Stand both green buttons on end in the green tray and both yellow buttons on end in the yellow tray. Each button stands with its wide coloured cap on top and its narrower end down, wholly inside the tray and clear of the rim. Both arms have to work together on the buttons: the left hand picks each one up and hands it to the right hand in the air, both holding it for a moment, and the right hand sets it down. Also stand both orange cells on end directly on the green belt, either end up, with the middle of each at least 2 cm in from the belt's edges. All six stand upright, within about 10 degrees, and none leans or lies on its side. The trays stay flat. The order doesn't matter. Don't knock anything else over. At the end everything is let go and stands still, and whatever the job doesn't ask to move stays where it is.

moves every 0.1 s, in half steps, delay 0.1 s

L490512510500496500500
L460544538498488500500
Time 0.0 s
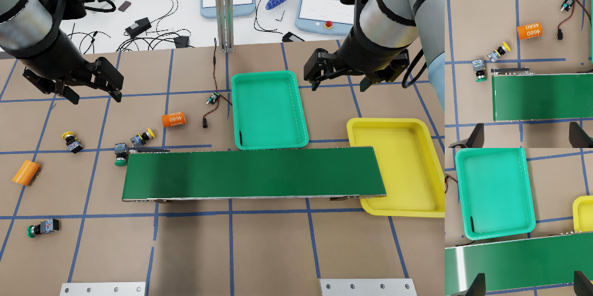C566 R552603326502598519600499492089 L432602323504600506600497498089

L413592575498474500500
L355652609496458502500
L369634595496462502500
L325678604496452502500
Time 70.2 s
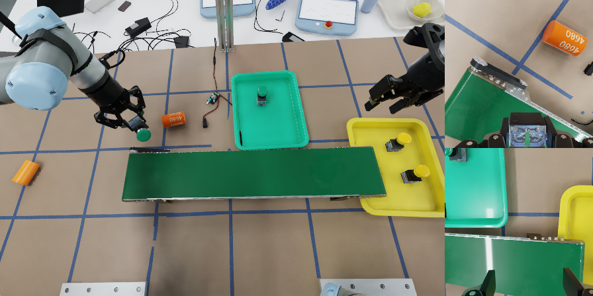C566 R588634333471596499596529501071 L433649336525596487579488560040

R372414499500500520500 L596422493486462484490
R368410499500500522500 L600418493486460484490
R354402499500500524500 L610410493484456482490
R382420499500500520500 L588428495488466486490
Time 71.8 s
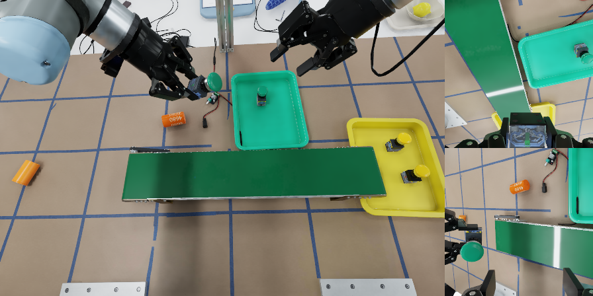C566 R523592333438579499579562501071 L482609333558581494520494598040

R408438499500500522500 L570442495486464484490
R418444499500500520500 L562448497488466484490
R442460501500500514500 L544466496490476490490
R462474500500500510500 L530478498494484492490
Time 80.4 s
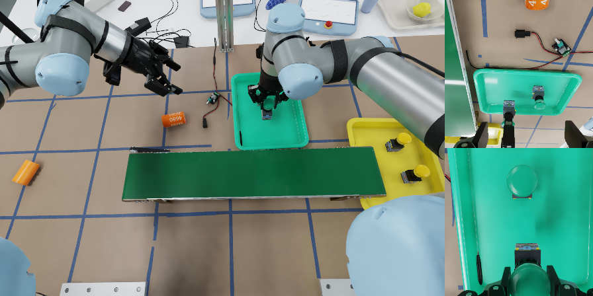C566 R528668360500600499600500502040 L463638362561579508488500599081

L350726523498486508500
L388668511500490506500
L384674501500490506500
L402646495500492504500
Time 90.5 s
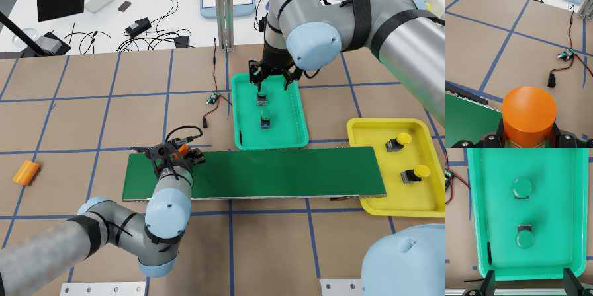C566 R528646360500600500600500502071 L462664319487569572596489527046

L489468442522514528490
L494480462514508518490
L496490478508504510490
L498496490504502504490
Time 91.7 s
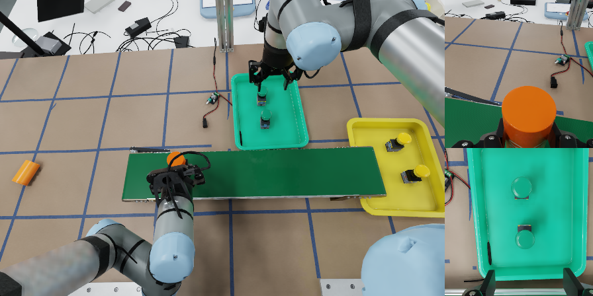C566 R528646360500600500600500502071 L460661310484557580598500519046

L500538500
L500538500
L500542500
L500546500
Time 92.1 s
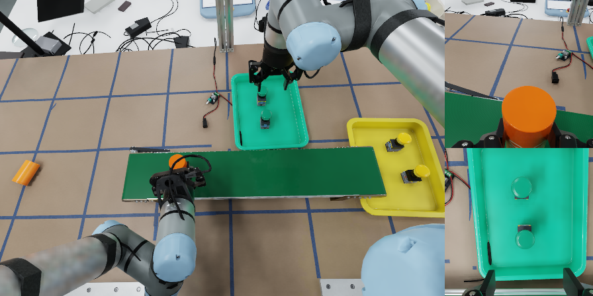C566 R528646360500600500600500502071 L460665310484557580598500519046

L500538500
L500532502
L500528502
L500520502
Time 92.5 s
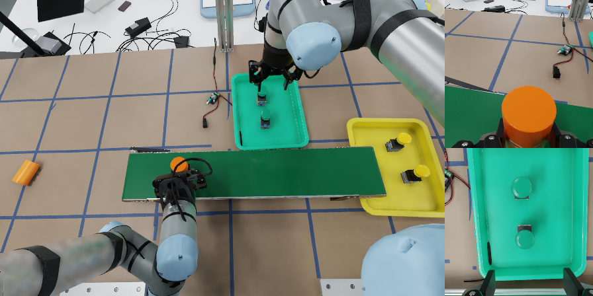C566 R528646360500600500600500502071 L460670310484557580598500519046

L500514500
L500508500500500500536
L500504500500500500536
L500500500500500500536
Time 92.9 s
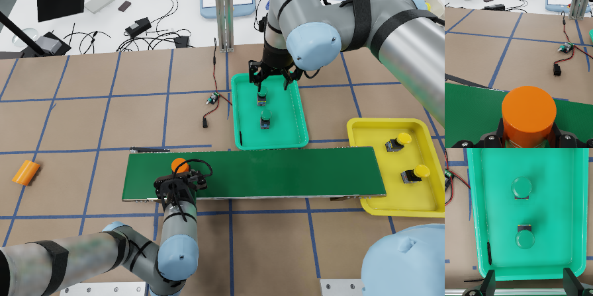C566 R528646360500600500600500502071 L460672310484557580598500519046

L500500500500500500536
L504484482500500500534
L506466464500500500519
L513438434
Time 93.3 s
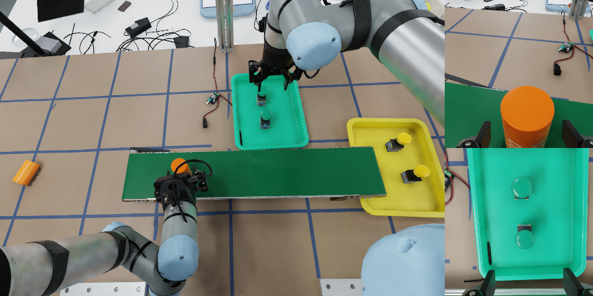C566 R528646360500600500600500502071 L460672310484557580598500519079

L517414410
L519386406
L517362408
L513358426
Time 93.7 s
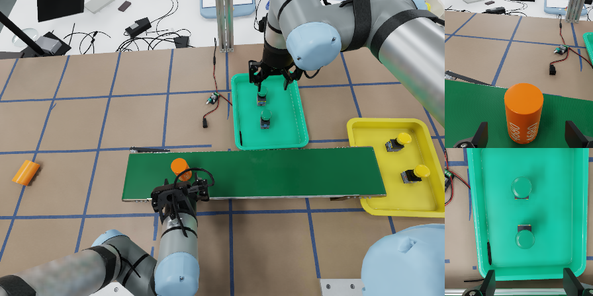C566 R528646360500600500600500502071 L463663301484557580598500519082

L509360442
L506394464
L502428478
L500458488
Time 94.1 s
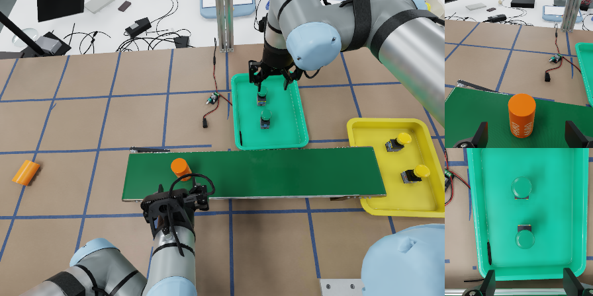C566 R528646360500600500600500502071 L464647293484557580598501519082

L500478494
L502488498
L502492500
L502494500
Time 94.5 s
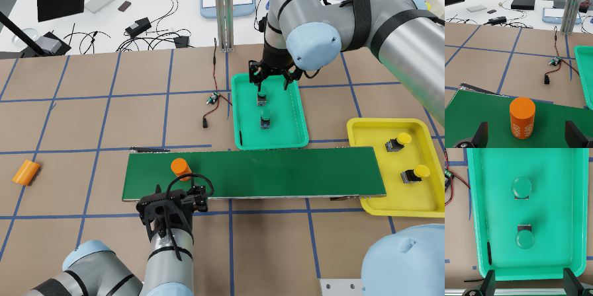C566 R528646360500600500600500502071 L464644292484557580598500519082

hold
hold
hold
hold
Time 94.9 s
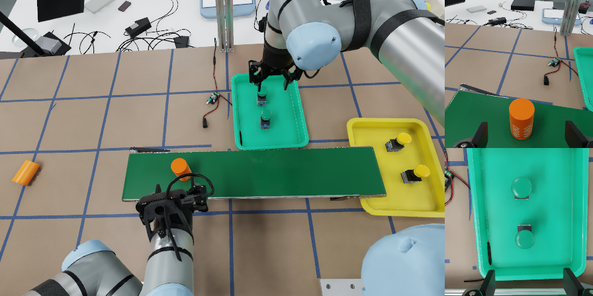C566 R528646360500600500600500502071 L464643292484557580598500519082

hold
L496504506498500502500
L490508522494498508500
L478516546488496518500
L463524576478496528500
L441534607468494538500
L413542635456492546500
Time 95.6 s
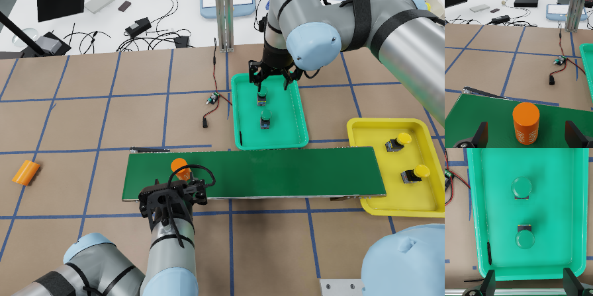C566 R528646360500600500600500502071 L463644295481559579598505520082

L383552657444492550500
L350560671432492553500
L314568676420492553500
L345554633436494539500
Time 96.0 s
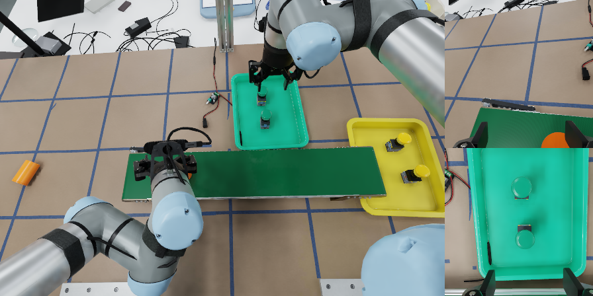C566 R528646360500600500600500502071 L452649312466567566594528520082

L317558628428496535500
L287562620420496529500
L323550592436496521500
L287558586424496517500
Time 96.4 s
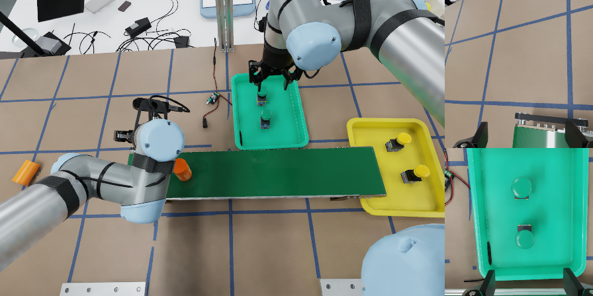C566 R528646360500600500600500502071 L428657332450577540586551509082

L255562572416498509500
L298550552432498505500
L266556538424498497500
L242558518420498487500
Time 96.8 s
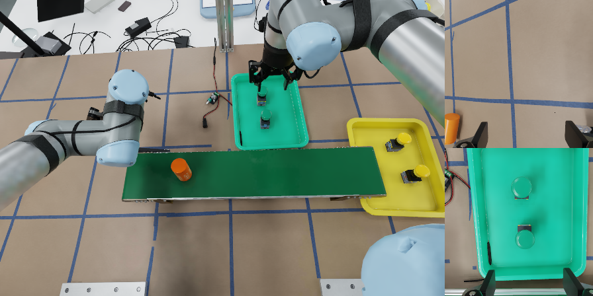C566 R528646360500600500600500502071 L402664341445583514583556493082

L292546508436498489500
L268548490430498479500
L256548470430496473500
L306538470444496474500
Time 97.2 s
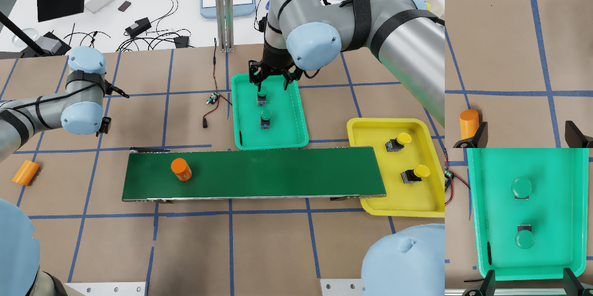C566 R528646360500600500600500502071 L375670343449585488585548479082

L294540452444496468500
L293538436446496462500
L289538422446496456500
L297534414450496454500
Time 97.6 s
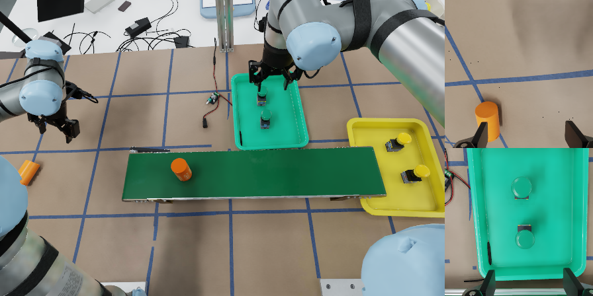C566 R528646360500600500600500502071 L349674338460585466591530470082

L321530414458496456500
L355524421466496462500
L395518439476496470500
L434512459484498480500
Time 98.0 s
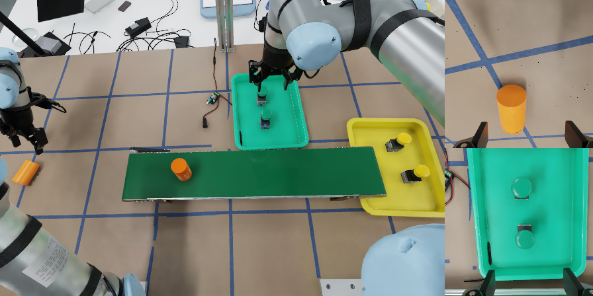C566 R528646360500600500600500502071 L327678329476583450594508468082

L462508474492498488500
L482504486496498494500
L492504492
L496502496
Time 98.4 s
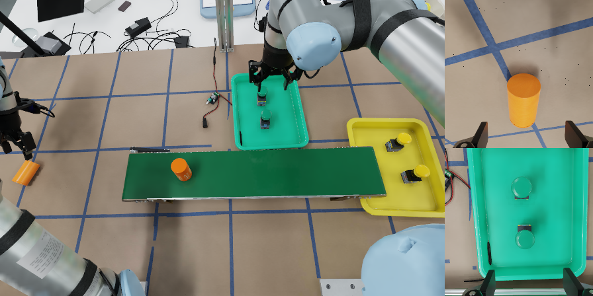C566 R528646360500600500600500502071 L321679325481582446595501469082

L498502498
hold
L498508496
L498516492
L498522490
L500528486
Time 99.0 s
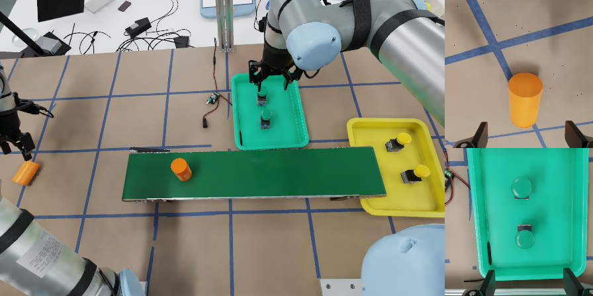C566 R528646360500600500600500502071 L320679325482582446595500469082

L500530486
L498530484
L498528484
L498528484
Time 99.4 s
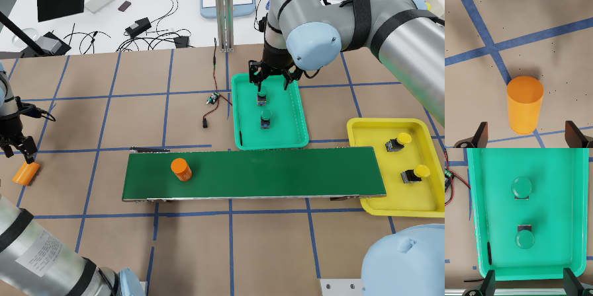C566 R528646360500600500600500502071 L320683323482582446595500469082

L496528484
L496528482
L496526482
L496526484
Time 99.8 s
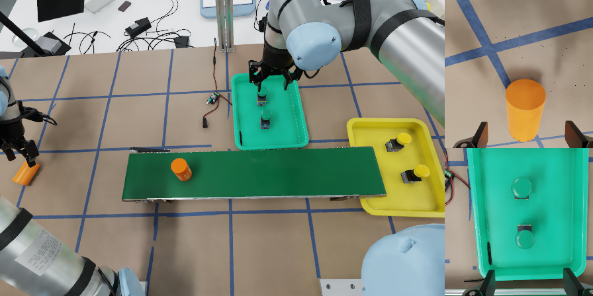C566 R528646360500600500600500502071 L319686321482582446595500469082

L496524484
L498522486
L498518486
L498516488
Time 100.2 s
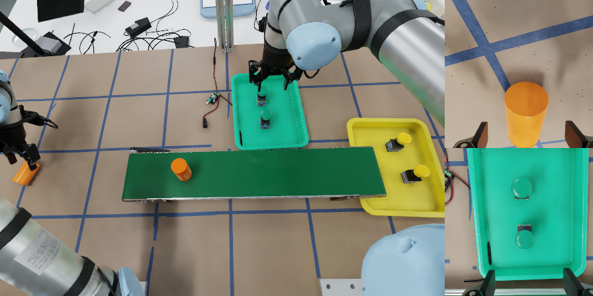C566 R528646360500600500600500502071 L319689319482582446595500469082

L498516488
L498514490
L498514490
L498512492
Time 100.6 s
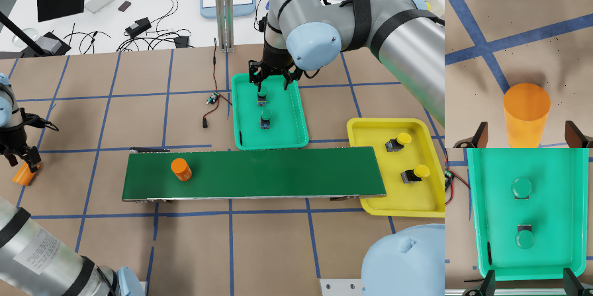C566 R528646360500600500600500502071 L318691318482582446595500469082

L500510492
L500510494
L500508494
L500508494
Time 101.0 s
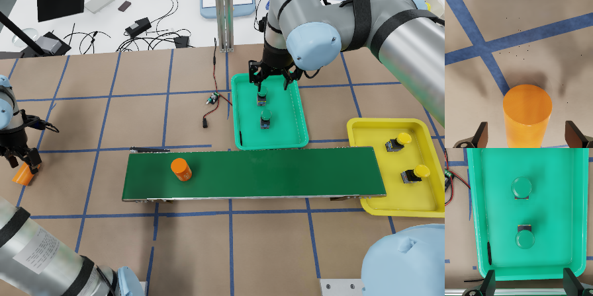C566 R528646360500600500600500502071 L318692317482582446595500469082

L500508494
L500506494
L500506494
L500506494
